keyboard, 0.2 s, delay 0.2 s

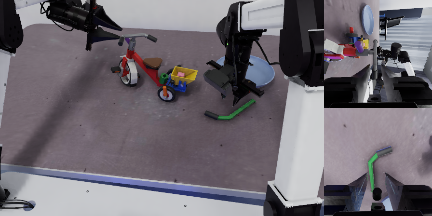R 181 486 586, 3 100 8, -61 -4 79, 35. L -131 356 727, 94 27 -20, 27 -96 -5, 24. Camera 550, -1 66 75, 100 1 0

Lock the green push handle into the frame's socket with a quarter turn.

R> d3 f4 s3 q2 l1 L> x1
